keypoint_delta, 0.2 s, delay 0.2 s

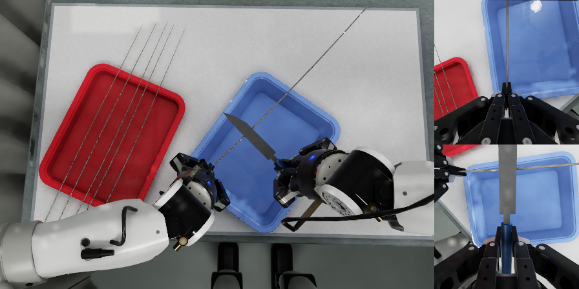R 115 622 51, -26 95 17, 68 6 73, 15. L -23 680 53, 16 91 38, 70 17 -69, 4. Camera 837, -1 99 15, 100 1 0

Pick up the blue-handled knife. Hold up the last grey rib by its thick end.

R463533468510502511489500488 L499500500498500502504502496
